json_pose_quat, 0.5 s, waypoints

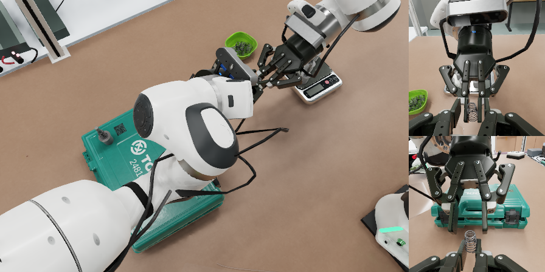R 450 -339 183, -3 90 -44, 100 3 0, 18. L 449 -326 219, 3 -88 -47, -100 -3 0, 36. Camera 152 15 810, 36 -24 -90, -53 -85 1
{"right": {"position": [0.450, -0.339, 0.183], "rotation": [0.379, -0.591, -0.610, -0.368], "gripper": 0.018}, "left": {"position": [0.449, -0.326, 0.219], "rotation": [0.359, 0.615, -0.597, 0.370], "gripper": 0.036}}

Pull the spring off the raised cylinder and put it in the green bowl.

{"right": {"position": [0.536, -0.408, 0.146], "rotation": [0.228, -0.726, -0.582, -0.286], "gripper": 0.000}, "left": {"position": [0.473, -0.239, 0.224], "rotation": [0.357, 0.618, -0.594, 0.370]}}
